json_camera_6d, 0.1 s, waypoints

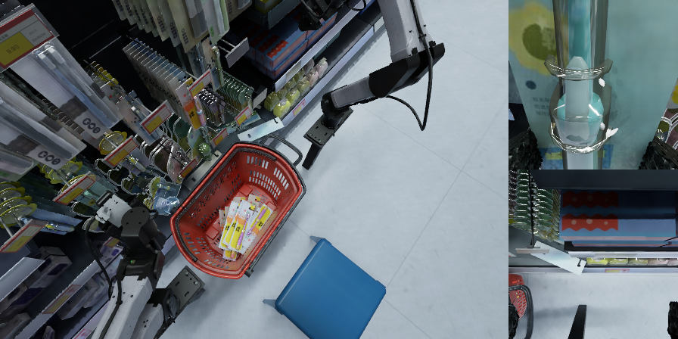R 165 -431 713, -37 2 93, 66 -71 27, 94. L -384 92 672, -79 -44 42, 59 -74 33, 57. Camera 1239, 0 -36 -93
{"right": {"position": [0.165, -0.431, 0.713], "rotation": [-0.662, -0.709, -0.245, 0.655, -0.705, 0.272], "gripper": 0.094}, "left": {"position": [-0.384, 0.092, 0.672], "rotation": [-0.164, -0.509, -0.845, 0.587, -0.739, 0.331], "gripper": 0.057}}

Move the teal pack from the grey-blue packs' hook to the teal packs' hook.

{"right": {"position": [0.165, -0.431, 0.713], "rotation": [-0.662, -0.709, -0.245, 0.655, -0.705, 0.272], "gripper": 0.094}, "left": {"position": [-0.386, 0.092, 0.678], "rotation": [-0.167, -0.516, -0.840, 0.585, -0.737, 0.337], "gripper": 0.017}}
